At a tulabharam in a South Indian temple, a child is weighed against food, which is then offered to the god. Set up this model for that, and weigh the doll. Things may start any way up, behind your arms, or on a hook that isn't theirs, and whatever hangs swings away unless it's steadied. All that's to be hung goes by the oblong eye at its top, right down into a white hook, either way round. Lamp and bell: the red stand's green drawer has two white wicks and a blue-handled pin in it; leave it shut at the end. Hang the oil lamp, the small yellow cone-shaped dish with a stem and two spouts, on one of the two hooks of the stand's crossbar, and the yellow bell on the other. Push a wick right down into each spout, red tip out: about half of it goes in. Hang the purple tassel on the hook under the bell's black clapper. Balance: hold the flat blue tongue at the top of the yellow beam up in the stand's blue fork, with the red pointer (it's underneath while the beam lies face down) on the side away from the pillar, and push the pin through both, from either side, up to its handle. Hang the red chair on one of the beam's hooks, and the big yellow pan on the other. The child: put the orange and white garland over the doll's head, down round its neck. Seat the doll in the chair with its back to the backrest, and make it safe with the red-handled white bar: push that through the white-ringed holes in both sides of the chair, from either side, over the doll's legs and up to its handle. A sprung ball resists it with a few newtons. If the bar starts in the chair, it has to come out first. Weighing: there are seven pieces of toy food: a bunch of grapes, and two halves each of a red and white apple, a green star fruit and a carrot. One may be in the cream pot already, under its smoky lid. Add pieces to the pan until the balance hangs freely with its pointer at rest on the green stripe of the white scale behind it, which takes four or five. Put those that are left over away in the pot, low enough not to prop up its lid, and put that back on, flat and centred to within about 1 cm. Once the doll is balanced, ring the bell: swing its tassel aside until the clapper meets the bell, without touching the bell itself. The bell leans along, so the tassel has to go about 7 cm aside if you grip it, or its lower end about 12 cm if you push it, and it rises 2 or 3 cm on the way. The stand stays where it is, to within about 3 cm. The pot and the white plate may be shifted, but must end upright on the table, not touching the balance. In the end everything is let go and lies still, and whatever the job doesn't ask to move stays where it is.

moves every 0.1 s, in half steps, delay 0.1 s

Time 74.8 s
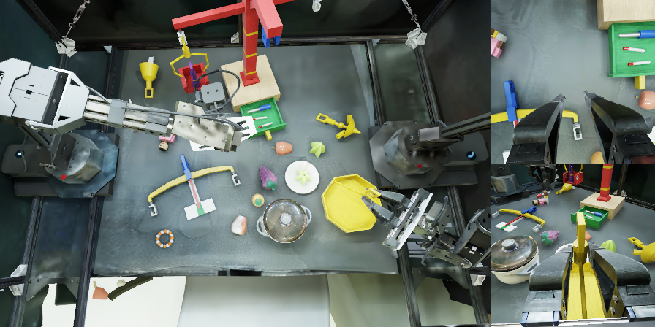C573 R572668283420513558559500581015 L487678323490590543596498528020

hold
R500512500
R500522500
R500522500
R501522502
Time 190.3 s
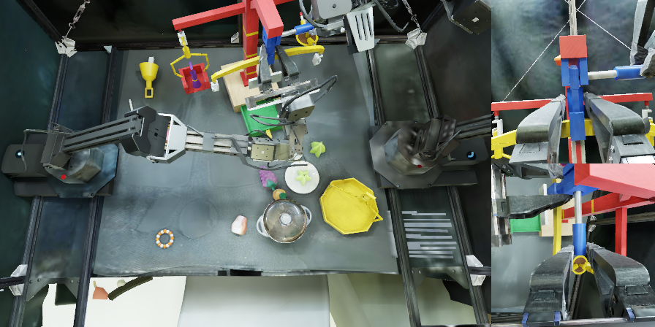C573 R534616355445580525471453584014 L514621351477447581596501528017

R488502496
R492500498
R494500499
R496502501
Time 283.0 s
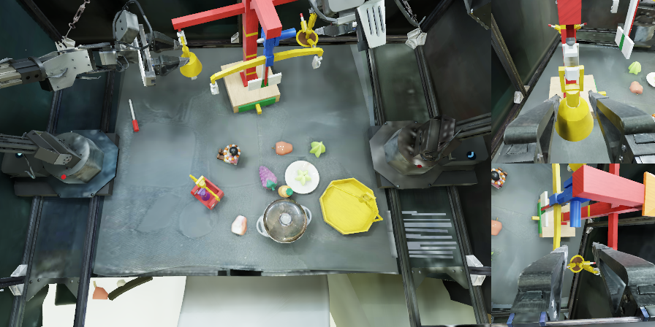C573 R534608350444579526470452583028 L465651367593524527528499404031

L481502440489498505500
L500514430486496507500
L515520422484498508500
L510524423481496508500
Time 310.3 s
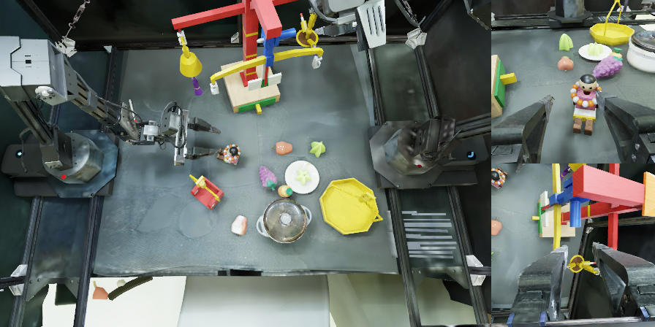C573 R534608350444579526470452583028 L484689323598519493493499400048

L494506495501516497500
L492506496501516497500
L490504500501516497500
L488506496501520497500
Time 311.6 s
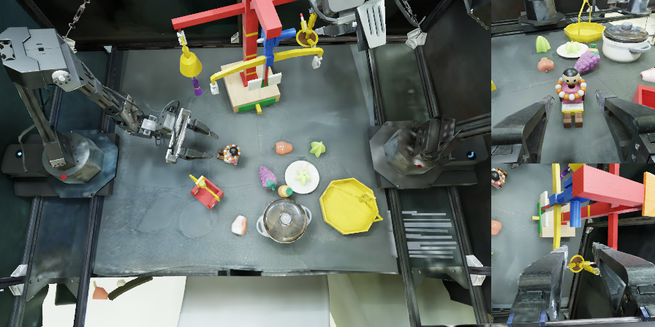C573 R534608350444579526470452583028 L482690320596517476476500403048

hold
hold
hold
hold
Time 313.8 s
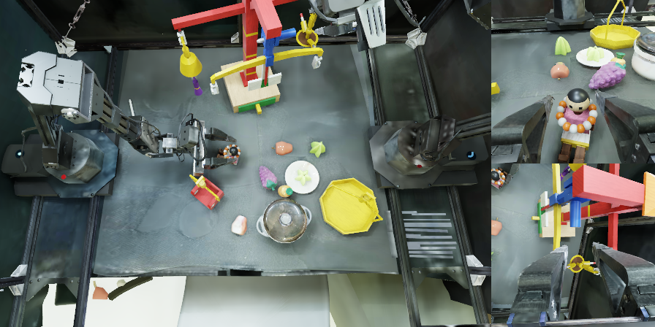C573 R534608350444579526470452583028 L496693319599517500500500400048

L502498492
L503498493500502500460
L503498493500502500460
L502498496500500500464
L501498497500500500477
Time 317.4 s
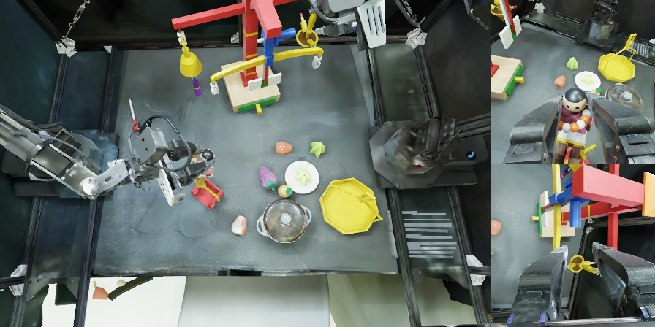C573 R534608350444579526470452583028 L484646295584538539547487413024

L475506428505470514490
L474510438508472512490
L469520441511472509490
L466528446513470508490
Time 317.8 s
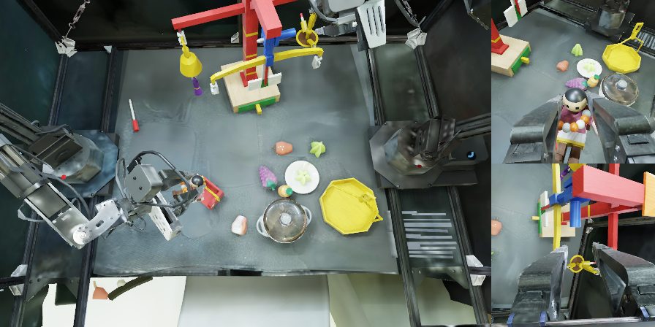C573 R534608350444579526470452583028 L478647283573543553561493421024

L466532450513472508490
L468544457513472505490
L469556465516470501490
L472556473517472500490
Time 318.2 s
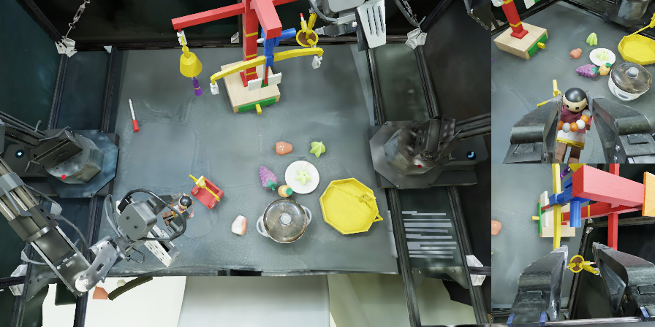C573 R534608350444579526470452583028 L471655275561542567574500433024

L479562483518474495490
L484570491519474492490
L488576501519476492490
L495576513519478489490
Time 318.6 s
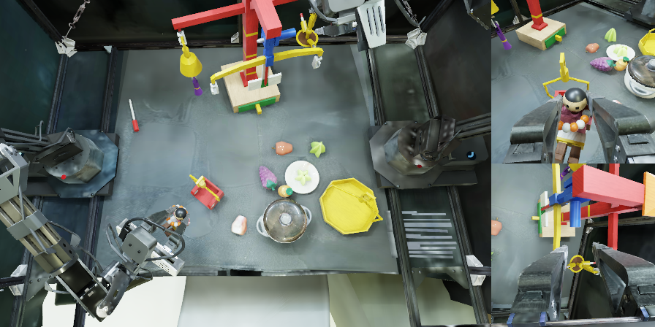C573 R534608350444579526470452583028 L467667272551533579583504445024

L500576522517480486490
L504568527515484487490
L507558532512486489490
L506548534512488492490
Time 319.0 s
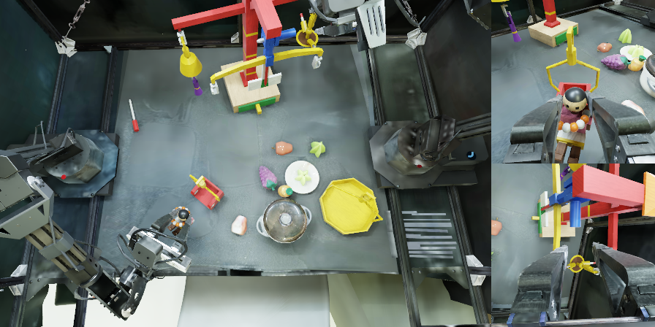C573 R534608350444579526470452583028 L466679274546524586588501452024

L507540532510490493490
L506532530511492495490
L505526525509494496490
L504520527508496497490
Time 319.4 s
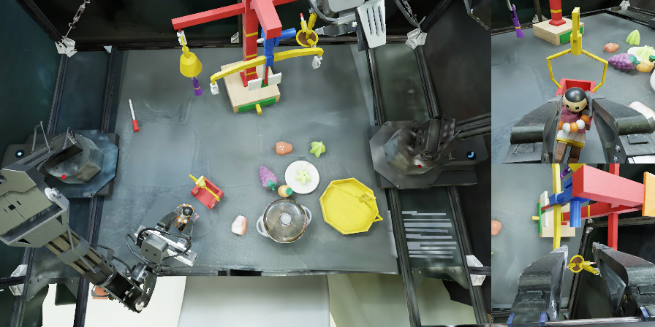C573 R534608350444579526470452583028 L467686277544519588590499456024

L504518527506496498490
L504516524505496497490
L504516524505496497490
L504516524506496498490
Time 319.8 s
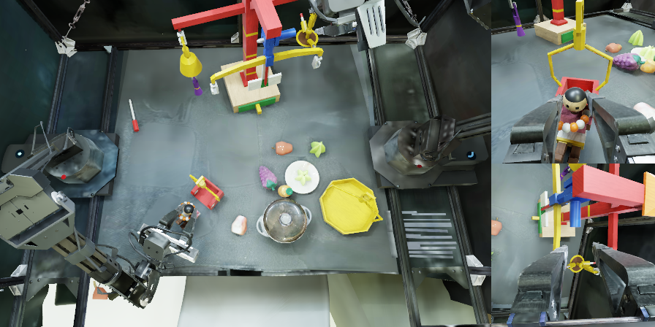C573 R534608350444579526470452583028 L467688279543517589590498456024

L504514524506496498490
L504510519504496499490
L502506518506498501490
L503504515
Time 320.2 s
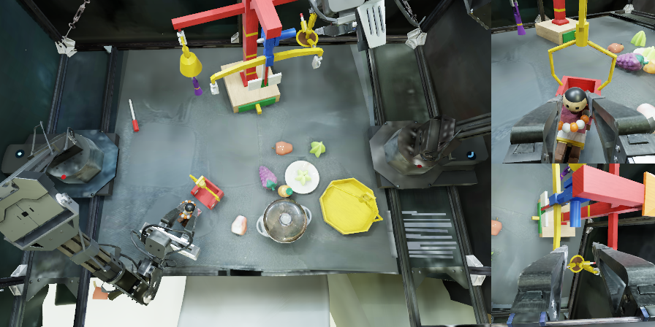C573 R534608350444579526470452583028 L467690280543516589590498457024

L503502515
L503504515
L503502515
L501502512
L500500507
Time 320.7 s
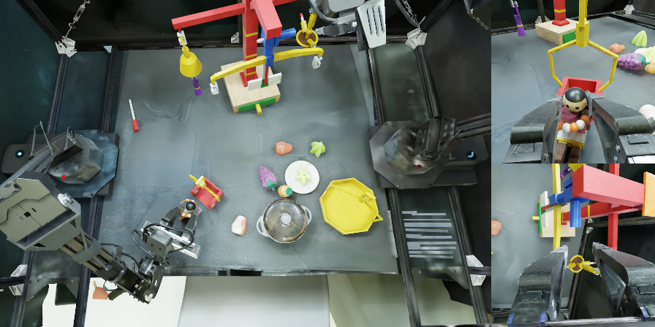C573 R534608350444579526470452583028 L468690281542515589591499458024

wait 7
L503500505499498498490
L507502510498496497490
L511502512496496498490
L511502512495496496490
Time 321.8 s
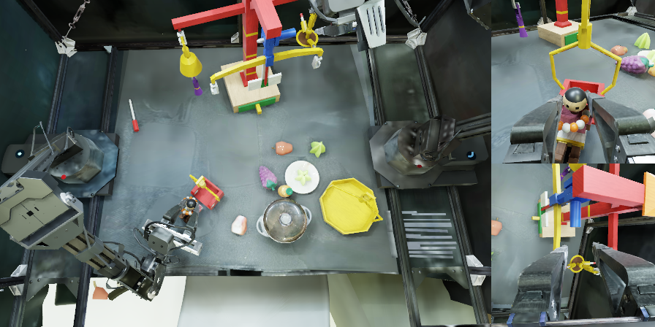C573 R534608350444579526470452583028 L468690283540515590591498459024

L512504511495496496490
L512504511496496498490
L512502511
L514502510496498498490
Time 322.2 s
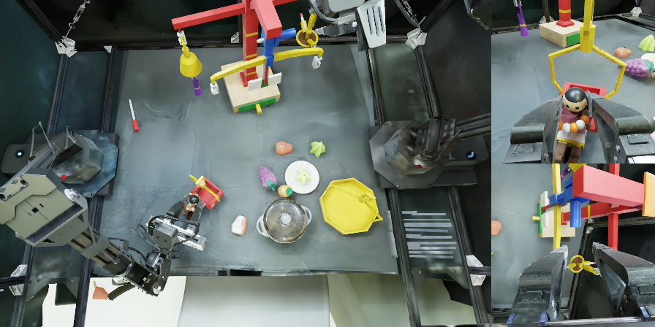C573 R534608350444579526470452583028 L470691286538515591592496462024

L514502510
L512500511
L515500511
L516500513
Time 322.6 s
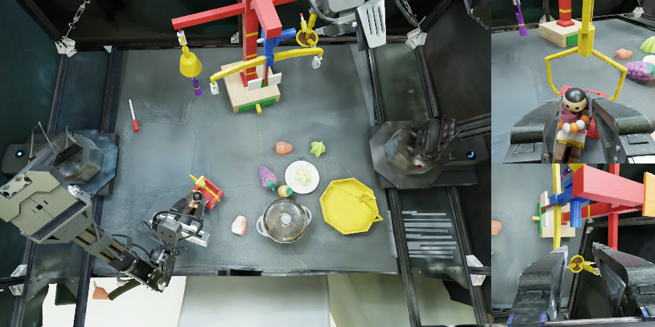C573 R534608350444579526470452583028 L472691288538516591593496462024

L516498516
L516498516
L516500516
L515498514
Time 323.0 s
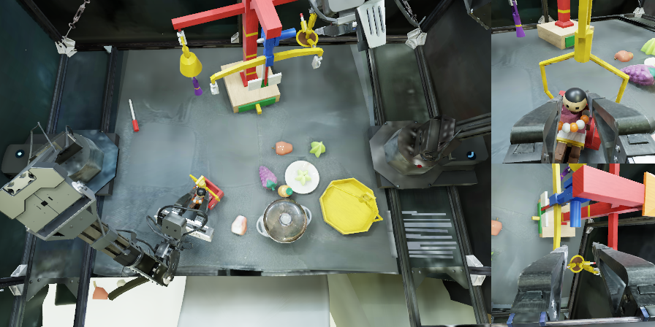C573 R534608350444579526470452583028 L474691291538516591593495463024

L511498509
L511498509
L511496509
L511498509
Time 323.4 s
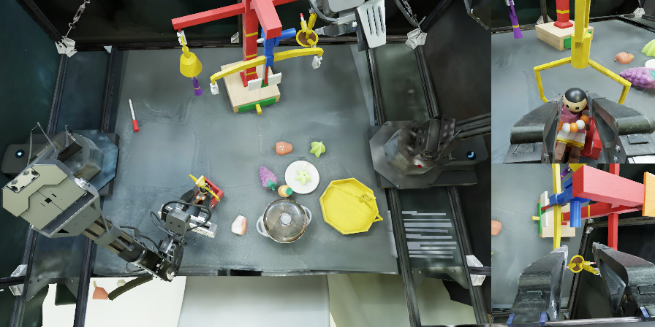C573 R534608350444579526470452583028 L476691293538516591593495462024

L510500508
L509504506
L507502503
L504502502
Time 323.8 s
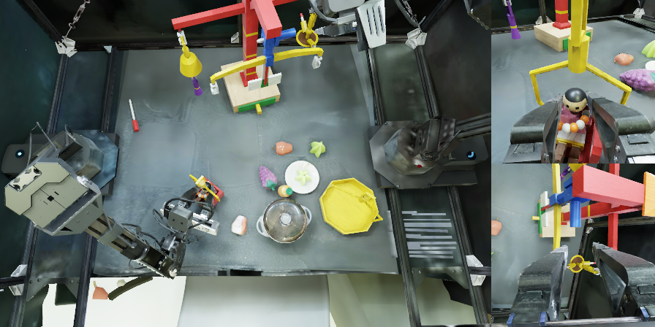C573 R534608350444579526470452583028 L477692294538516591592495462024

hold
hold
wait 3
L502500499498502501514
L502500499498502501513
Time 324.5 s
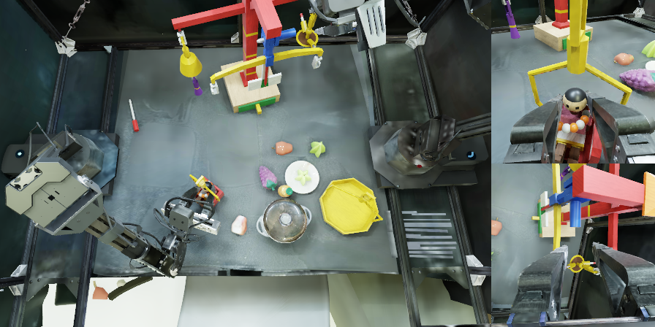C573 R534608350444579526470452583028 L478692294538516591592495462024

L502498499500500500512
hold
hold
hold
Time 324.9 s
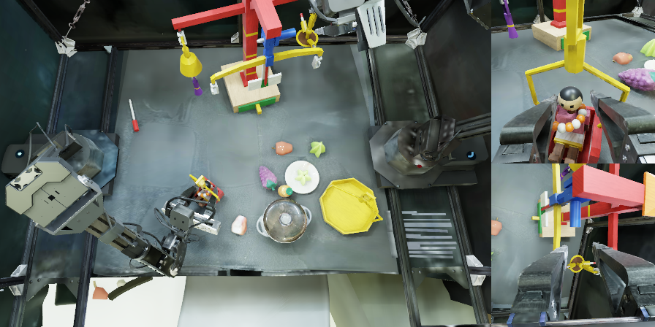C573 R534608350444579526470452583028 L478692294538516591592495462036

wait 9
L493500486
L485498471
L471496450
L459496433
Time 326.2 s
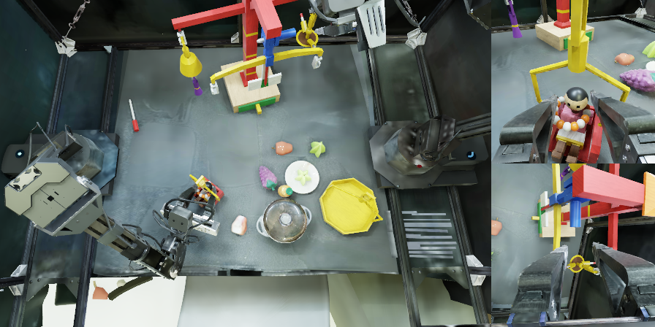C573 R534608350444579526470452583028 L476691292537516592593495464036

L442490455492494503500
L427484485486486507500
L437478504485484506500
L441476528483480507500
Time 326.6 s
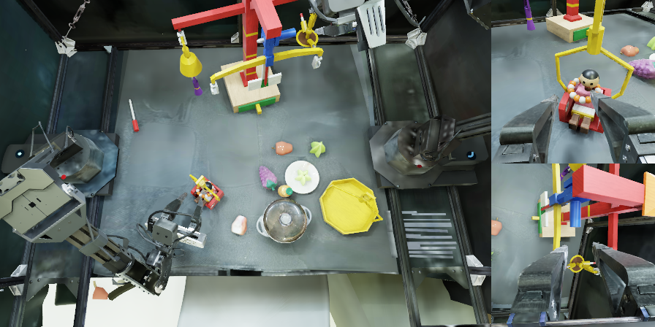C573 R534608350444579526470452583028 L466689286531523592595495469036

L443480544480478509500
L453484544481480508500
L460490559481480508496
L461494568478480507500
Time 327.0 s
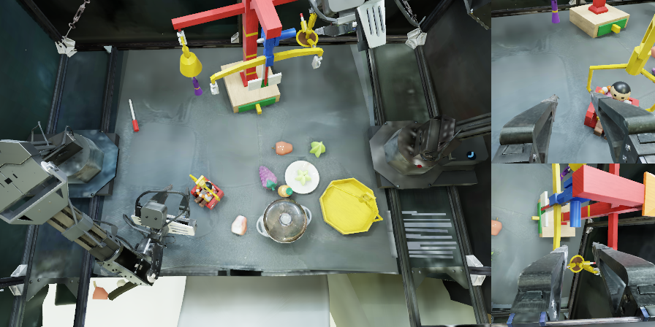C573 R534608350444579526470452583028 L458686293519534592598497481035

L464496568478482507500
L464500571478482507500
L459506571478482507500
L459508571480482506500
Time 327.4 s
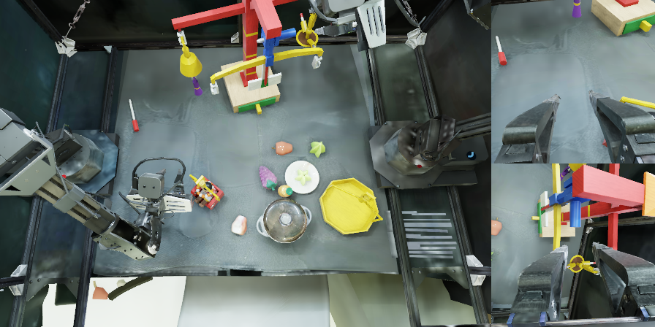C573 R534608350444579526470452583028 L452685305507547588600499493033

L456510571479482505500
L451512570477482506500
L450514565478482503500
L444516563477482501500
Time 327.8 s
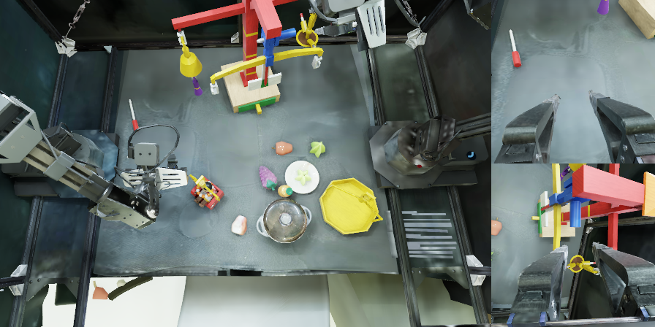C573 R534608350444579526470452583028 L445686317496559581600501504033

L438520562477482501500
L441520555478484500500
L437524553477484499500
L433528548477484499500
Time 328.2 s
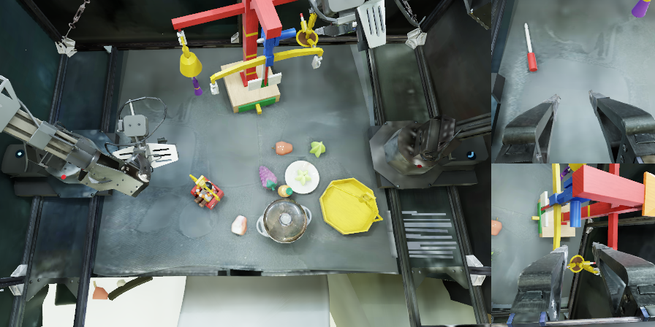C573 R534608350444579526470452583028 L436689326490570571599501514033

L439526539482484498500
L447524529483486497500
L450524522486490497500
L455522519489490498500
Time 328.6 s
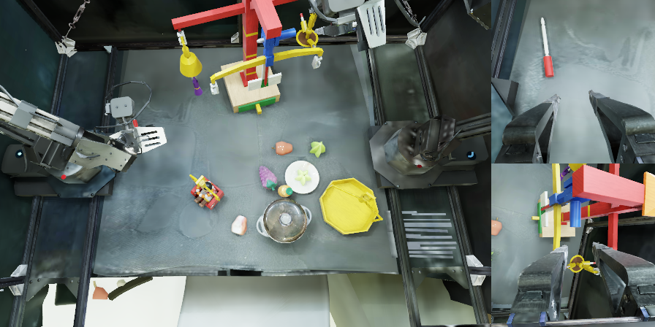C573 R534608350444579526470452583028 L428692332487578561597499522033

L463520513492494498500
L469518511493494500500
L471516508494496502500
L473516506494496502500
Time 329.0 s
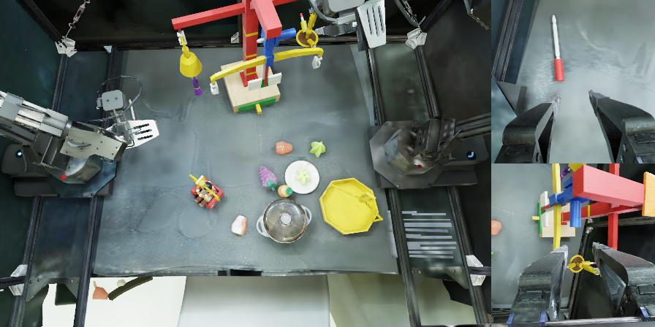C573 R534608350444579526470452583028 L423693334487581557596497526033

L475516505494496502500
L475516505496496501500
L475516505497496502500
L481514504
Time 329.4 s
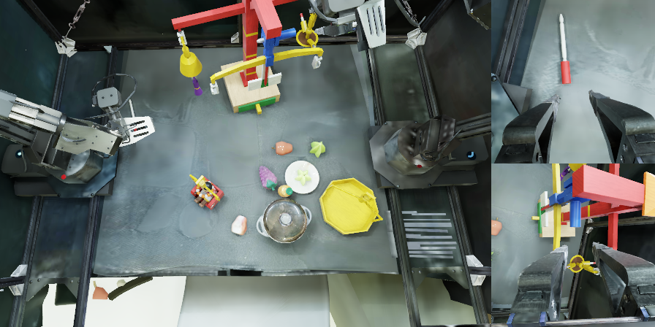C573 R534608350444579526470452583028 L421695335487583554596496529033

L485510503
L488510501
L488508501
L488508501
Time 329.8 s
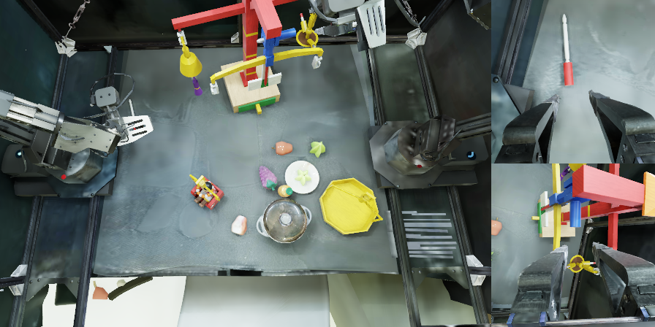C573 R534608350444579526470452583028 L420695336487583554596496529033

L490508500
L490508500
L494506499
L496504501
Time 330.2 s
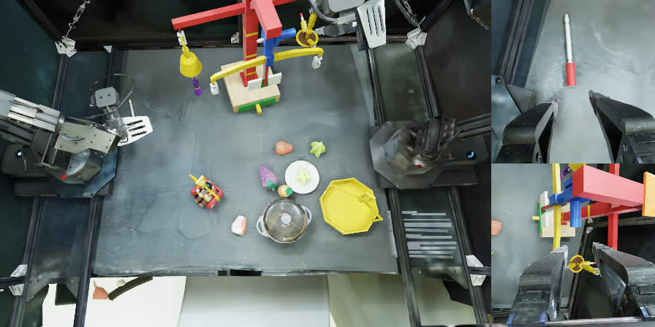C573 R534608350444579526470452583028 L419696336486583554596498529033

hold
hold
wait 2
L497512507
L496524515
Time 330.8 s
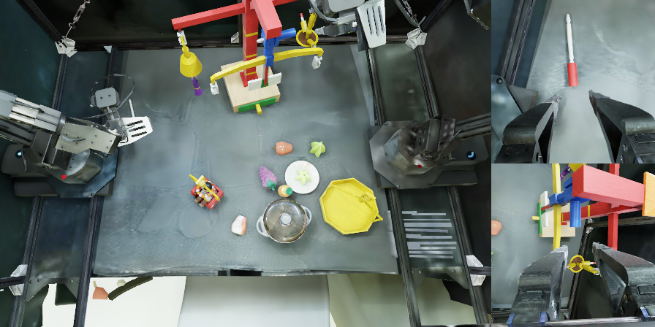C573 R534608350444579526470452583028 L419697336485583554596498529033

L491532523
L491534523
L492528520503498501500
L494524516
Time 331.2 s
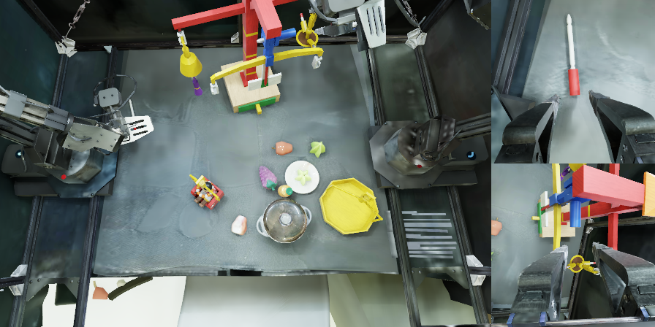C573 R534608350444579526470452583028 L417702340485583554595498530033

L495520513
L496518512
L495516511
L496510508
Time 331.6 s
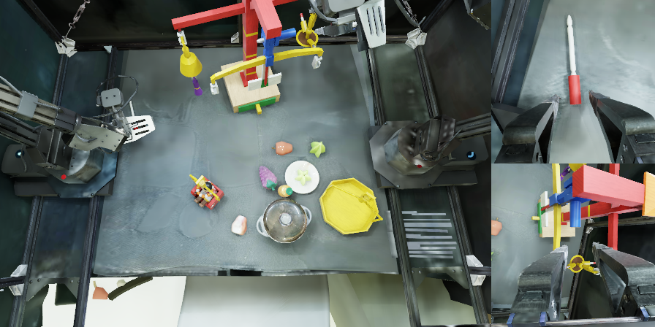C573 R534608350444579526470452583028 L417705342485582555595498530033

L497510507
L496510508
L497512509
L495510506
